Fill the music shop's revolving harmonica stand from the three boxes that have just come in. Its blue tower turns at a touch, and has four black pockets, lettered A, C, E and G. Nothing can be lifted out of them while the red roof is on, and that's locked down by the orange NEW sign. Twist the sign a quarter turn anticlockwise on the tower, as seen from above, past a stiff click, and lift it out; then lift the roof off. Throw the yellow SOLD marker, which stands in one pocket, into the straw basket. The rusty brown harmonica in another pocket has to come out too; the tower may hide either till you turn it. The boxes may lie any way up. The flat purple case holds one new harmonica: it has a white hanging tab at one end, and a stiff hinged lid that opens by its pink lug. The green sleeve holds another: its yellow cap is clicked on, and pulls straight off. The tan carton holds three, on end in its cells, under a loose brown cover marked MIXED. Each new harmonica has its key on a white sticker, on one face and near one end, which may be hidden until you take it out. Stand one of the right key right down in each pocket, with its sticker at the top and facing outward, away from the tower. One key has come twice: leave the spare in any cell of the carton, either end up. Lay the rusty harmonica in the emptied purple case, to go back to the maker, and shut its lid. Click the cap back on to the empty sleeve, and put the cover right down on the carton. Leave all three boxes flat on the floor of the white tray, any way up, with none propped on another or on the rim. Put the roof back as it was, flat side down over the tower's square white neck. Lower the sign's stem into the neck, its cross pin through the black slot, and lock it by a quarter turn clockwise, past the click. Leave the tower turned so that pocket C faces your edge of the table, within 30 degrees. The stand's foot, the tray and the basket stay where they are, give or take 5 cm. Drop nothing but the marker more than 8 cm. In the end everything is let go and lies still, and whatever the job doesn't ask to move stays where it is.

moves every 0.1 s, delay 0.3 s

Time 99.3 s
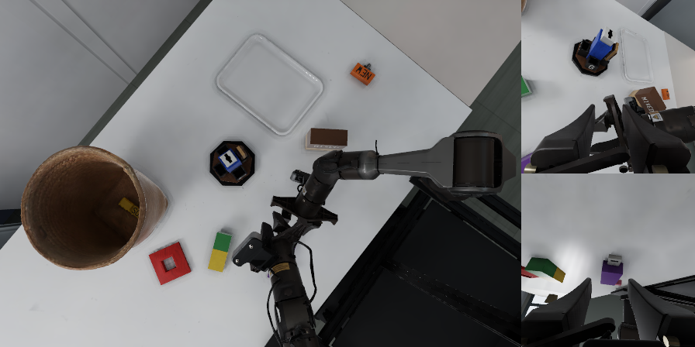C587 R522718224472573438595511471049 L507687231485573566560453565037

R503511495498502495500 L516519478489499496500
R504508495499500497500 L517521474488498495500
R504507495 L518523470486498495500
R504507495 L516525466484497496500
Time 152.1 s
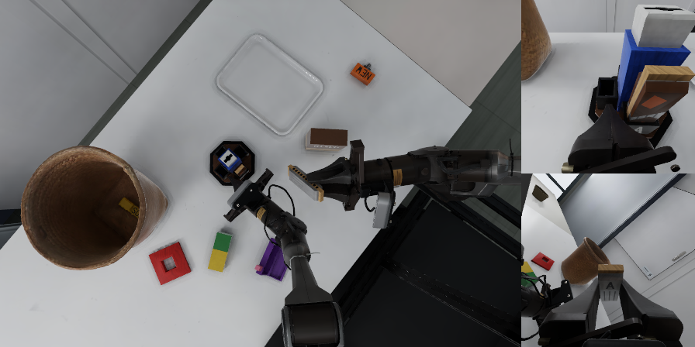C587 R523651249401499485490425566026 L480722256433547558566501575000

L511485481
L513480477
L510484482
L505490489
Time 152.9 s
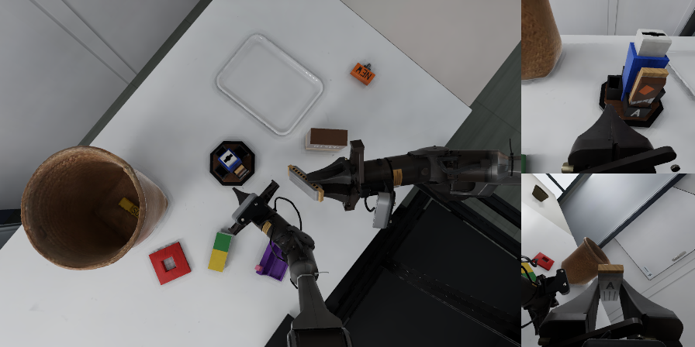C587 R523651249401499485490425566026 L484716248434547558566500575000

L501497497
L501497497
L501498497
L500499498
hold
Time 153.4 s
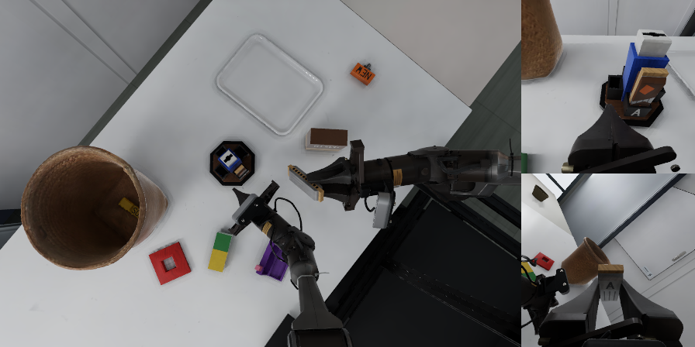C587 R523651249401499485490425566026 L484716248434547558566500575000

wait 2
L517485505499502499540
L534469510499504499540
L532472513499504499530
L521483513499503498510
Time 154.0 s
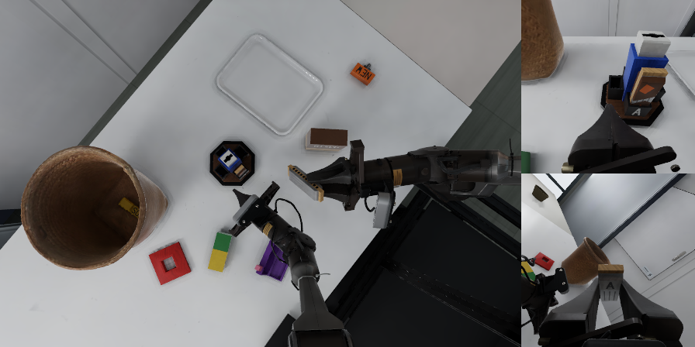C587 R523651249401499485490425566026 L484715247433546558566501575006

L510494511499502498500
L507497510499502498500
L506496511500502498500
L507496512500503498500
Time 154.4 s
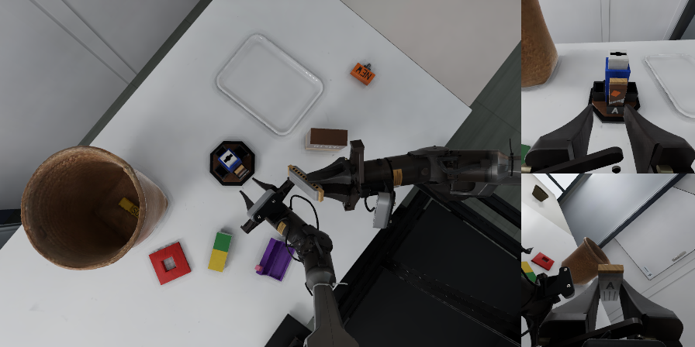C587 R523651249401499485490425566026 L493707250435547560568502573042

L507497511500503498500
L506498508
L505499506
L504500505
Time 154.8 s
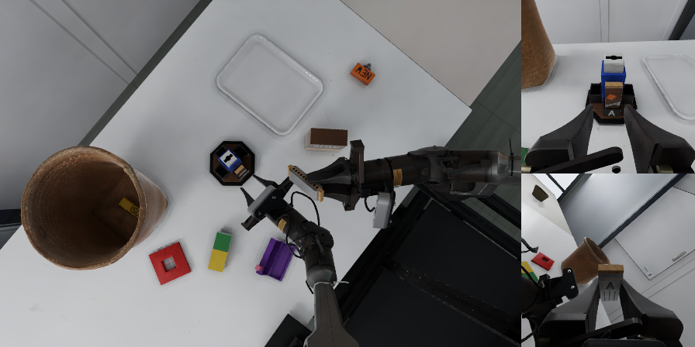C587 R523651249401499485490425566026 L493706252435547560569502573042

L504499505
L504499505
L504499505
L504499505
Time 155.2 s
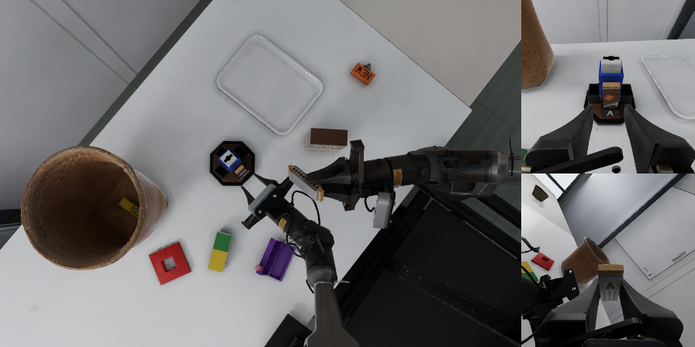C587 R523651249401499485490425566026 L493706253436548560569503572042

L504499505
L503499504
L502499503
hold
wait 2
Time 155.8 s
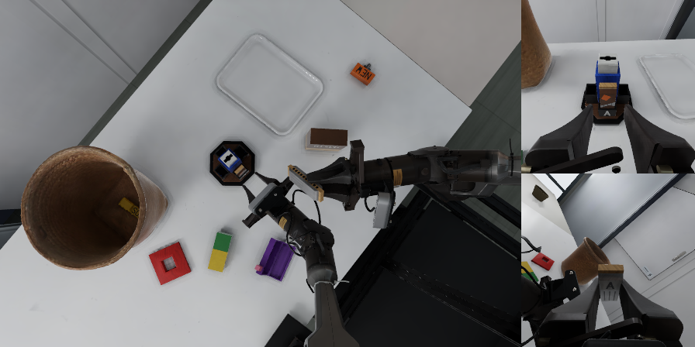C587 R523651249401499485490425566026 L494705254437548561570502571042

hold
L495504504
L490507507
L490507507
L488509506
L489510506
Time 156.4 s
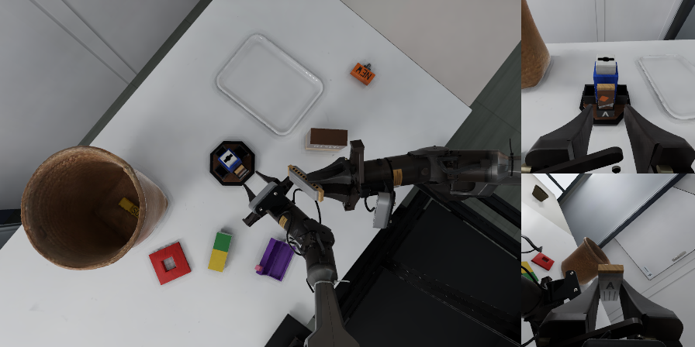C587 R523651249401499485490425566026 L494705255438548562571501571042

L489510506499500501500
L492508504
L492507503
L492507504
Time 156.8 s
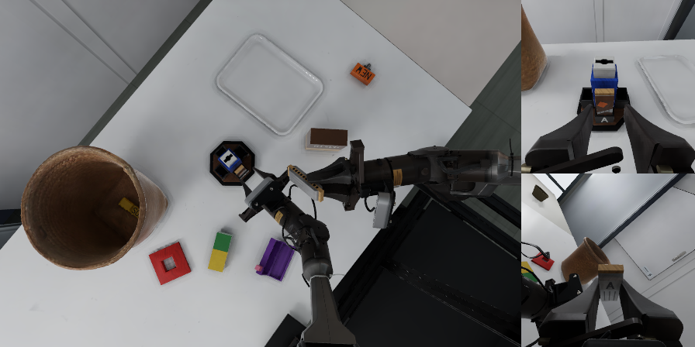C587 R523651249401499485490425566026 L492707257438548562571501570042

L491508505
L490509504
L492508502
L494506501
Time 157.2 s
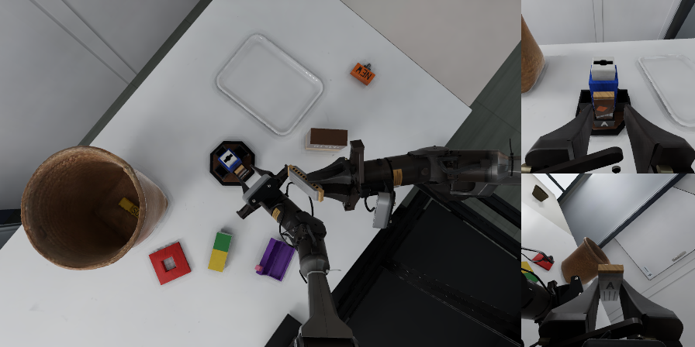C587 R523651249401499485490425566026 L491708259438548562571502570042

L495505500
L496505499
L496505499
L495505499
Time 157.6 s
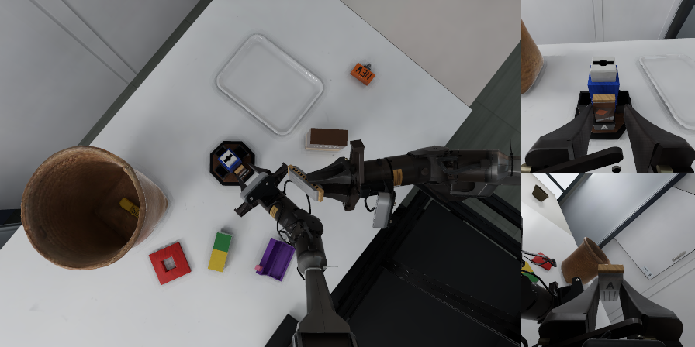C587 R523651249401499485490425566026 L490709260438548562571502570042

L496505499
L496505499
L496505499
L495505499
L496505499
L496504499
L497503499
L497503499
L497503499
